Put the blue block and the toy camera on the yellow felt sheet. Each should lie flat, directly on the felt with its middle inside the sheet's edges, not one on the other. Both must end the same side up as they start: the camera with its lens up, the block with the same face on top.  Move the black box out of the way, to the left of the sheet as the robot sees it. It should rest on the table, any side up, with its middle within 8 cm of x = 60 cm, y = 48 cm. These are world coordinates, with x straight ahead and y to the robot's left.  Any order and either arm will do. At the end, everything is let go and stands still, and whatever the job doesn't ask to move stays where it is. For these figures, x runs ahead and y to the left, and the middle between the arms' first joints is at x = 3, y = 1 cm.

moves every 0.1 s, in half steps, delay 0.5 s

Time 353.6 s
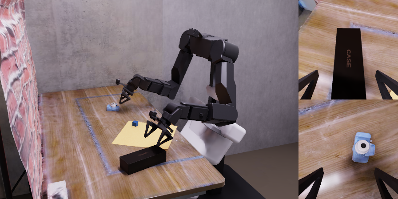C520 R452681734440580501502501600089e531674781 L500672576440570461445499583098e601657620

R486504514500508500500e505502487 L516506502
R484504515498508499500e505502485 L516506502
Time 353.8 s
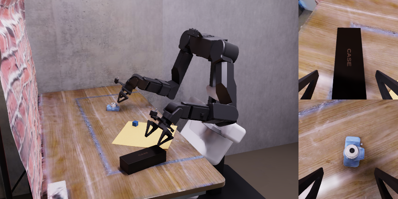C520 R450681739440580505507499600089e531674781 L501672576440570461445499583098e602657620

R488508510496506499500 L517506500
R491506507 L516508502
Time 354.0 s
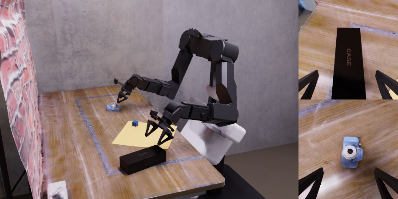C520 R449681739441580506509499600089e531674781 L501672577440570461445499583098e602657620

R493502508 L515510499
R494500506 L513508500
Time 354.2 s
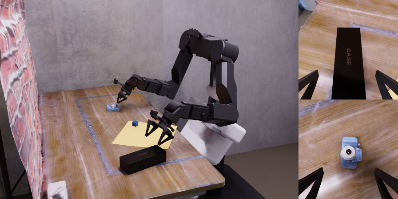C520 R449682740440580507511499599089e531674781 L501672577440570461445499583098e602657620

R494500506 L513508498
R494500504 L513508500
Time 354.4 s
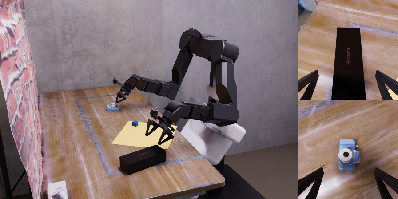C520 R448682741440580508513499599089e532674779 L502672577440570461445499583098e602657620

R494500504 L511508500
R496498505 L504504499
